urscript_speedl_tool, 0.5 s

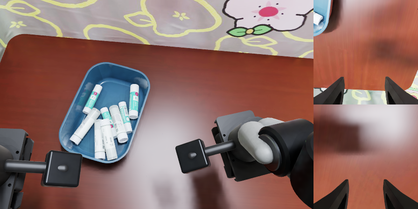R 154 460 107, -3 100 3, -24 -3 97, 39. L -196 410 57, -6 100 1, -1 1 -100, 44. Camera 601, 4 91 41, 100 -5 0

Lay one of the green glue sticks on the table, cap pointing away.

speedl(in_tool([0.083, 0.089, 0.012, -0.06, 0.02, -0.39]), a=5) # right
rq_move(185) # right
speedl(in_tool([0.007, 0.001, 0.001, -0.02, -0.07, 0.33]), a=5) # left
rq_move(126) # left
